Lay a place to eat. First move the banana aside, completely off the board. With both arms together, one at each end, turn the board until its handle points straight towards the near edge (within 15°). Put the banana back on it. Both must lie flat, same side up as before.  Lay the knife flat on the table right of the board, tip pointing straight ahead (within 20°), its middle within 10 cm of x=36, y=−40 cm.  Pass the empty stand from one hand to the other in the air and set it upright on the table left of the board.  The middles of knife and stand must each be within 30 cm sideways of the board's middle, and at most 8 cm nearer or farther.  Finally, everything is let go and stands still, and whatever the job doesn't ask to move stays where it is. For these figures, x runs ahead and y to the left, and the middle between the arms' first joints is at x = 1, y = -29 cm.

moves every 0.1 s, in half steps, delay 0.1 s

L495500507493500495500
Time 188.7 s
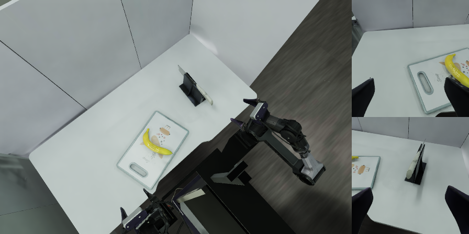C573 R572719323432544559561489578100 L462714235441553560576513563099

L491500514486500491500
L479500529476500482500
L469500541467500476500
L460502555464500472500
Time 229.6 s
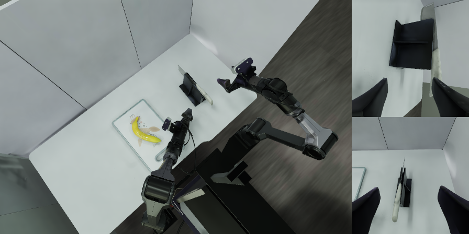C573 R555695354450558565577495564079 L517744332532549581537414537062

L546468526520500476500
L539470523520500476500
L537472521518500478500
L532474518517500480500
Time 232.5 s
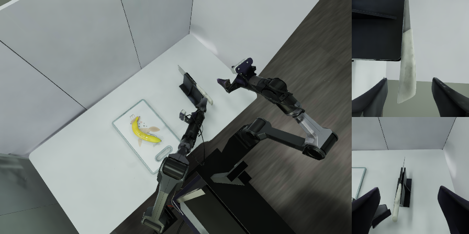C573 R555695354450558565577495564079 L537740347544512589509401508062

L523502544511500494500
L511502524505500497460
L504502511502500498460
L501504504500500500465
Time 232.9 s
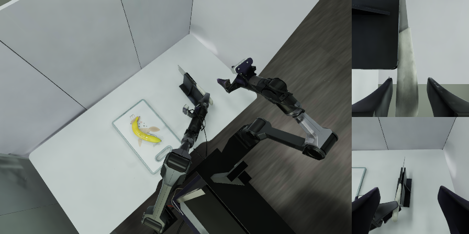C573 R555695354450558565577495564079 L541740353544505590506400502038

L500504502500500500484
L500504500500500500484
L498504500500500500484
L500486500
L498468498
L500442498
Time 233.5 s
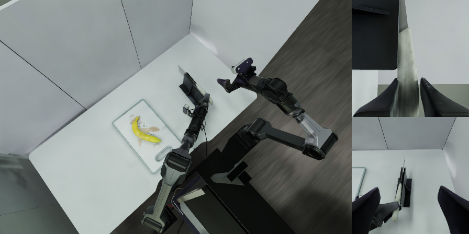C573 R555695354450558565577495564079 L541740354544505590507400502029

L498418498
L498408498
L499412496
L499440496
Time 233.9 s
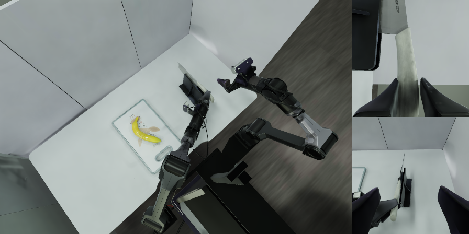C573 R555695354450558565577495564079 L541732354544506590507400503029

L499464496
L500476498
L500478498
L500478498
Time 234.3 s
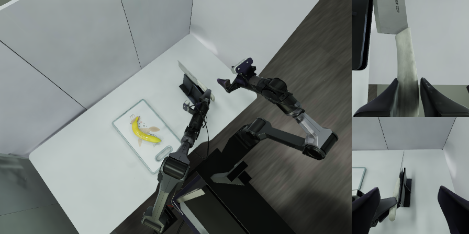C573 R555695354450558565577495564079 L541729354544506590507400504029

L500476498
L500478498
L500486498
L500494498
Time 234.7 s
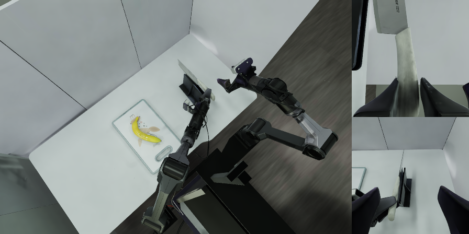C573 R555695354450558565577495564079 L541726354544505590507400502029

hold
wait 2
L496504491493502505490
L489506484488502511490
L477512468475504519490
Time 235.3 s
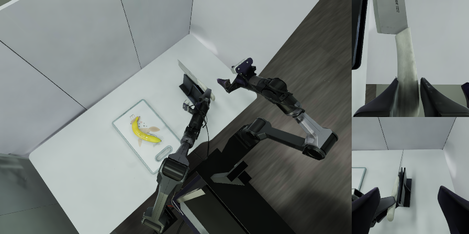C573 R555695354450558565577495564079 L540726353544507590507400504029

L467518458469504527490
L458524451464504534490
L453526450464504536490
L454536452465504538490
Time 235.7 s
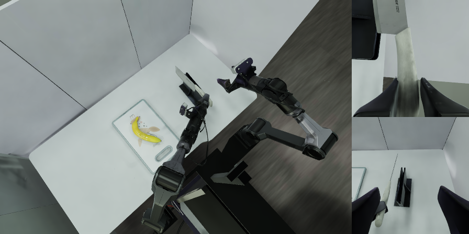C573 R555695354450558565577495564079 L537727346544527586520404520029

L457544456465504540490
L460556461463502542490
L464562464463502542490
L464564464465502541490
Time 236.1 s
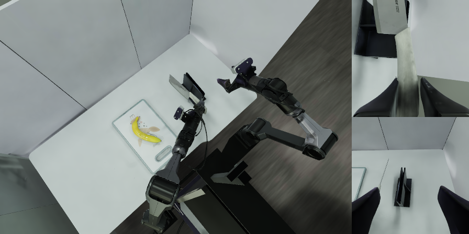C573 R555695354450558565577495564079 L531733339538552577540416537029

L467562466467502541490
L467558468469500541490
L468552470470498543490
L473552477472498546490
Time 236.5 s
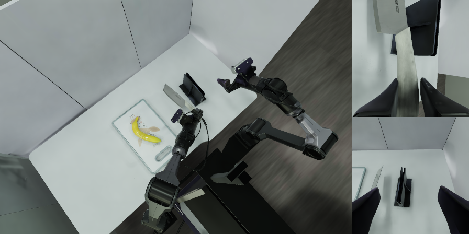C573 R555695354450558565577495564079 L527743333525572564557435551029

L478554482472500544490
L484566489472500546490
L484574491473500548490
L484576493473500550490
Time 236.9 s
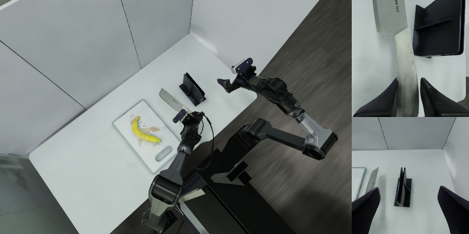C573 R555695354450558565577495564079 L525750330508584553569457558029

L483574495475498550490
L483572495478496551490
L480570494478496551490
L481550496485496538490
